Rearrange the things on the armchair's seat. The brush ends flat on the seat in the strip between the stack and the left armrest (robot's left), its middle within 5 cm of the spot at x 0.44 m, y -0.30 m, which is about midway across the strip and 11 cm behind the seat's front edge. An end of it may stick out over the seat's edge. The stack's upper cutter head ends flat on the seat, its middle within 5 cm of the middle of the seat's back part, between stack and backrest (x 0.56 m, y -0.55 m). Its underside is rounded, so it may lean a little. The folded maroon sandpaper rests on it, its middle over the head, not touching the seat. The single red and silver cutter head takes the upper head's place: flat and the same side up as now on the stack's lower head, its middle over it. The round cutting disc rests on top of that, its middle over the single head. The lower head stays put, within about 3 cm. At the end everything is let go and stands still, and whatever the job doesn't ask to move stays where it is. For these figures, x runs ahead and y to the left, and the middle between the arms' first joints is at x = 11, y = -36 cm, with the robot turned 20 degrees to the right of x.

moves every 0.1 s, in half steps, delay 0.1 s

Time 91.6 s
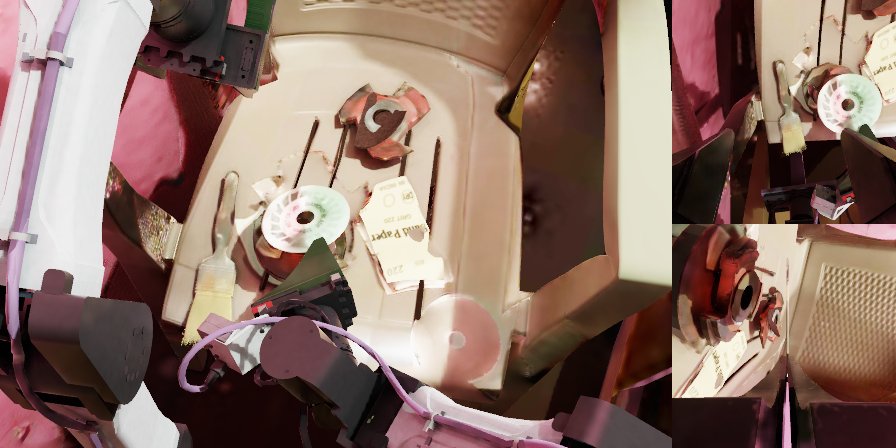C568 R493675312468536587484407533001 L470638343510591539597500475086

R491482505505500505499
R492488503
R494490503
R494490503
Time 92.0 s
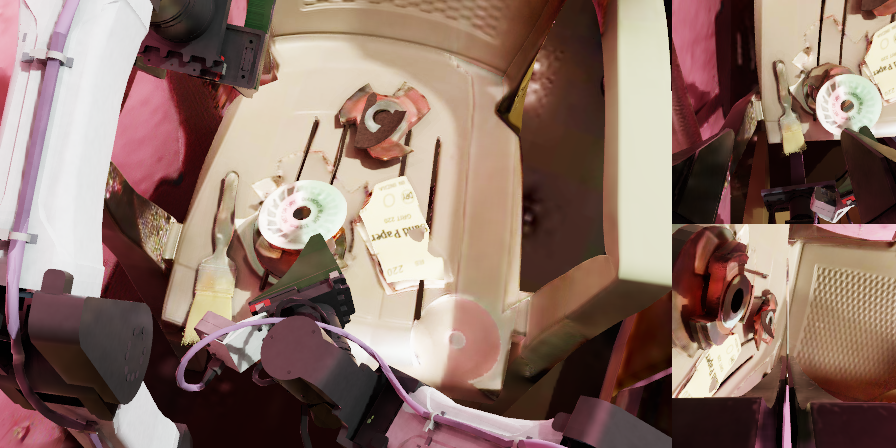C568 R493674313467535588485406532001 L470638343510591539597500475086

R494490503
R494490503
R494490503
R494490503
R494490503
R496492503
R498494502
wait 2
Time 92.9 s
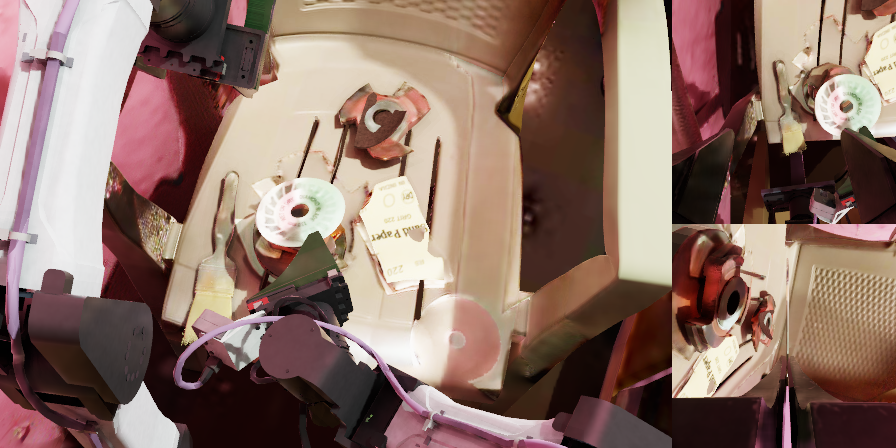C568 R493673313467534588485406531001 L470638343510591539597500475086

R504522499507500503499
R509546495511500505499
R513546494508500503499
R519544491510502503499
R512522496516502510499
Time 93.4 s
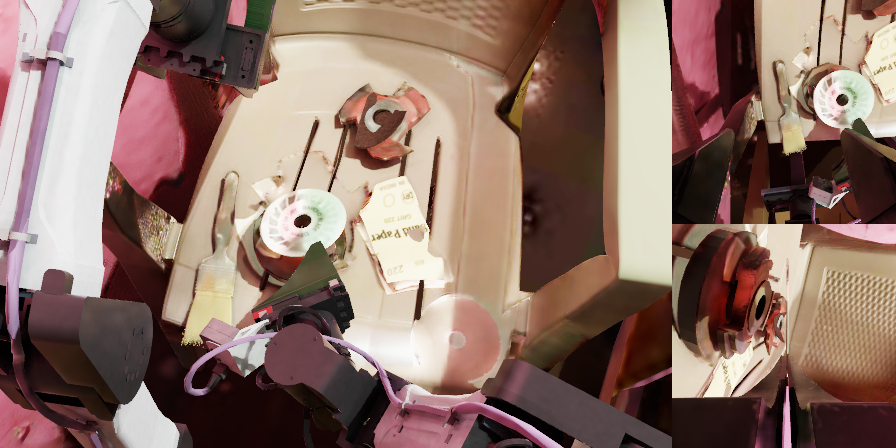C568 R493681313466533588485406530001 L470638343510591539597500475086

R511520494513502508499
R515520492509502505499
R513512494509502507499
R515516492507502503499
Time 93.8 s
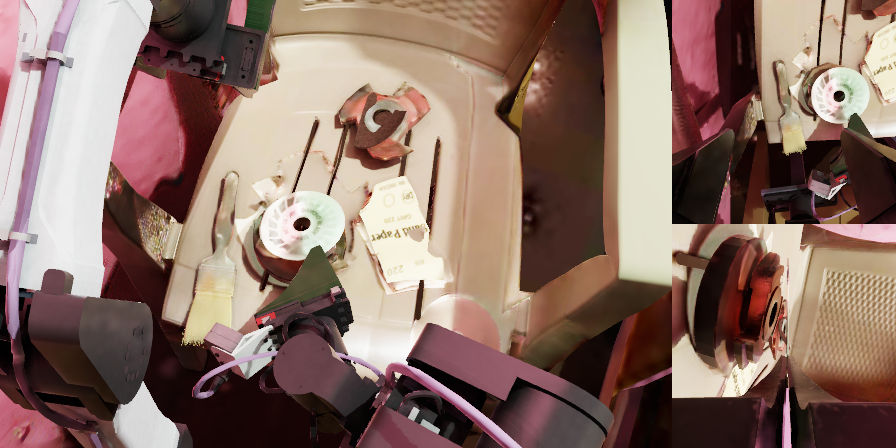C568 R493685313465529589488404526001 L470638343510591539597500475086

R517520492
R517518490
R519522489
R519524489499502494499
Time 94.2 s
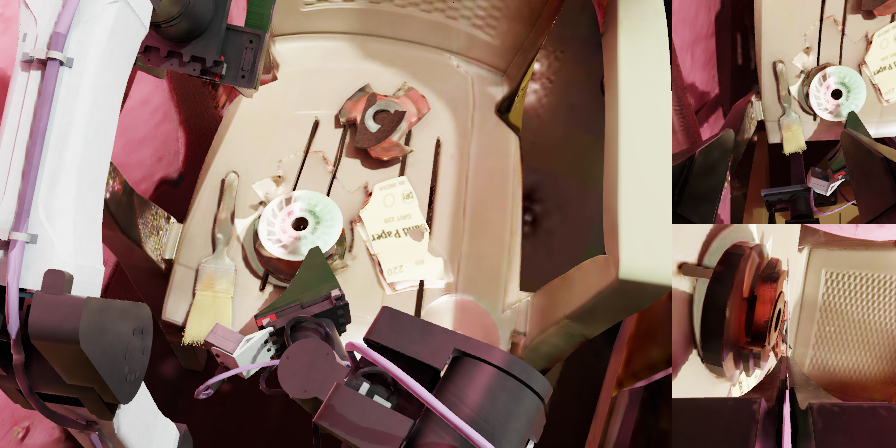C568 R492687314465525590492403523001 L470638343510591539597500475086

R518526487497502492499
R520530485497502490499
R520530485497502490527
R520528485494500489527
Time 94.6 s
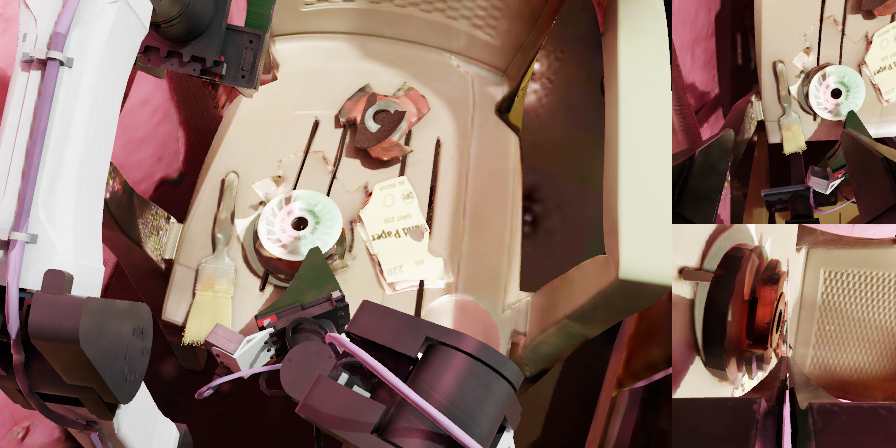C568 R492688314465523591493403522007 L470638343510591539597500475086

R518524485494500489520
R518528485492500487500
R518528485492500487500
R518528485492500487500
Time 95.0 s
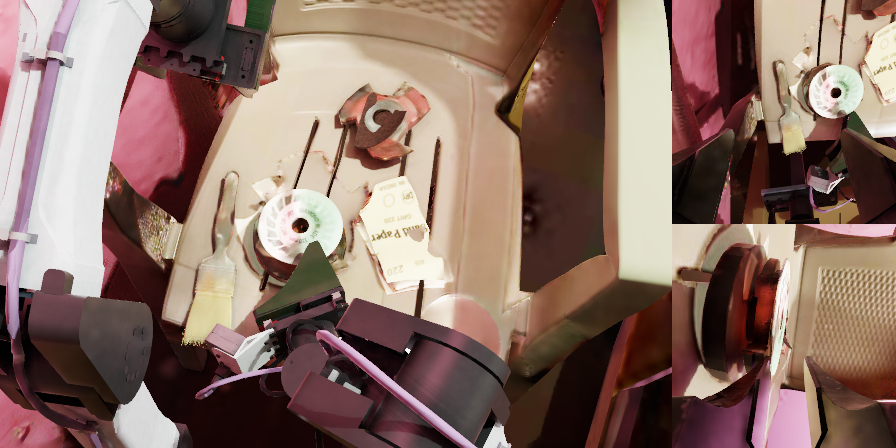C568 R492687314465522591494402521027 L470638343510591539597500475086

R518528485492500487500
R518528485492500487500
R518528485492500487500
R518528485492500487500
R516528488492500489500
R515526490492500489500
R511524492493500491500
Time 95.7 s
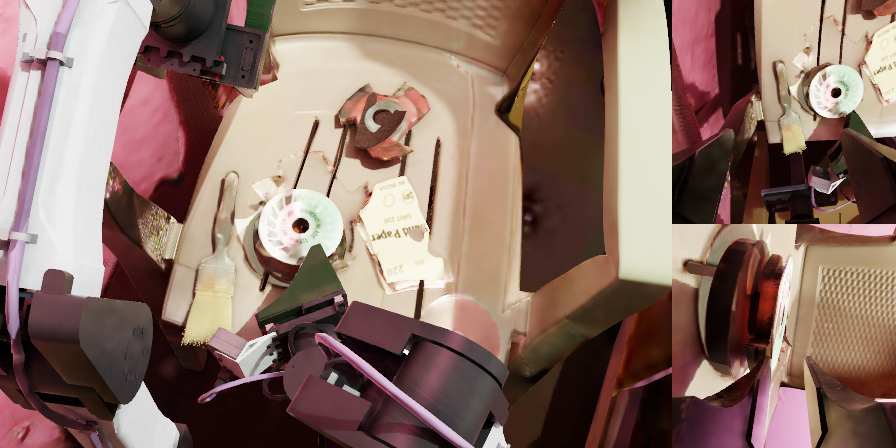C568 R493687313465522591492402521027 L470638343510591539597500475086

R509522495493500493500
R500506500
hold
hold
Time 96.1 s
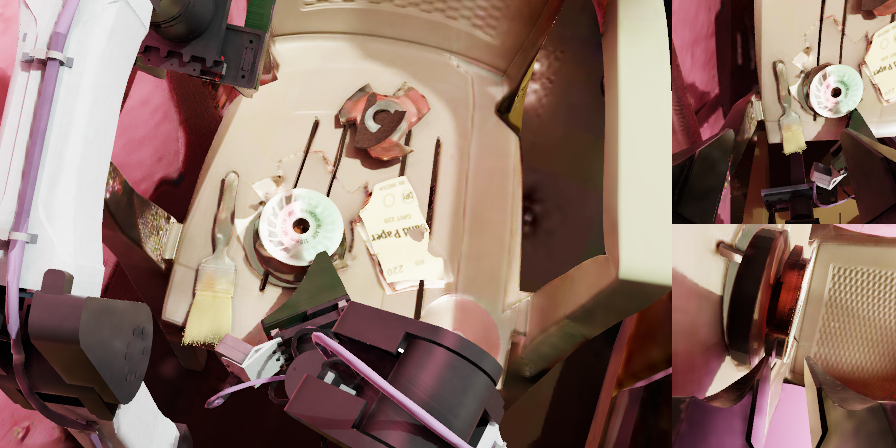C568 R495690312466527590487404524027 L470638343510591539597500475086

hold
hold
R508498483492498499500
R517496463483494496500
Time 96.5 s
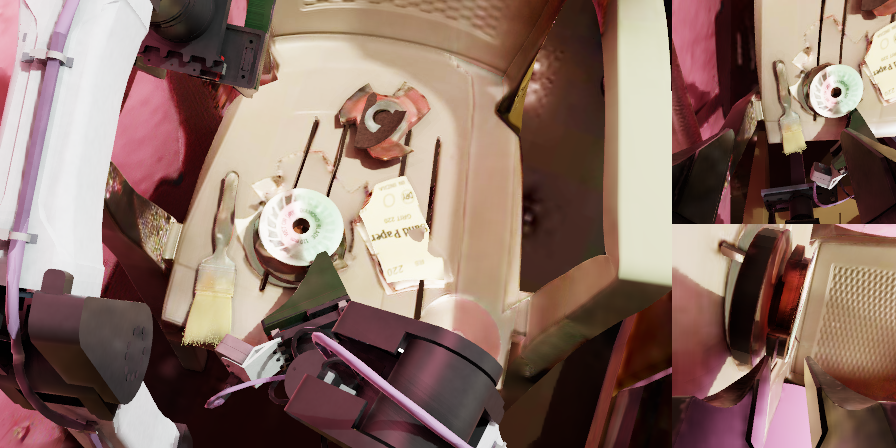C568 R495691311467528590487404525027 L470638343510591539597500475086

R520460459473494494500
R519430465466498491500
R525412474455500482500
R535424477443500466500
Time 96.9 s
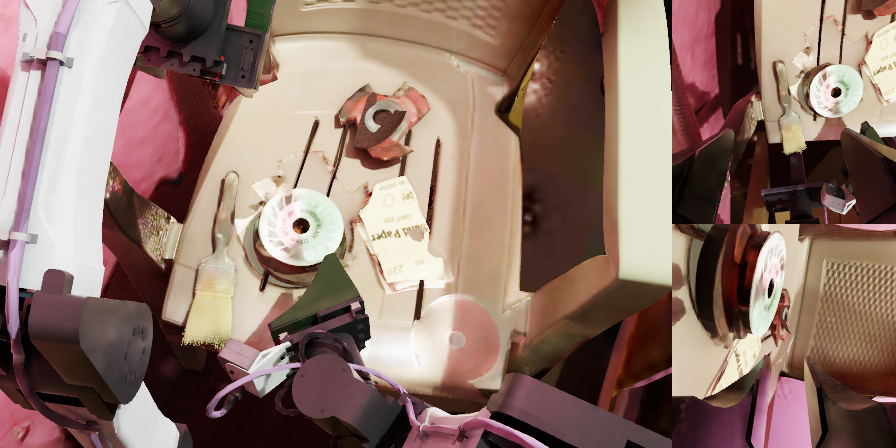C568 R497678307464530588492405530027 L470638343510591539597500475086

R568432470434506459533
R602414463432512461533
R635408455433518467519
R656414444435520471500
